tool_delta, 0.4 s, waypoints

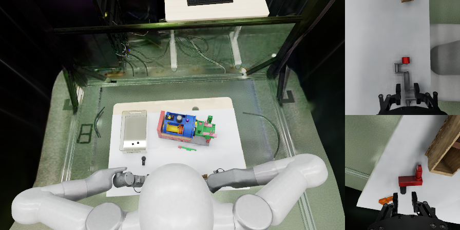R 250 1184 184, 29 93 21, -58 0 82, 25. L -114 1188 157, 52 85 6, 12 -1 -99, 24. Camera 1229, -2 90 43, 100 2 0

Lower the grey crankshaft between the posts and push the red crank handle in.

R500499532501500500499 L500501532500500500499
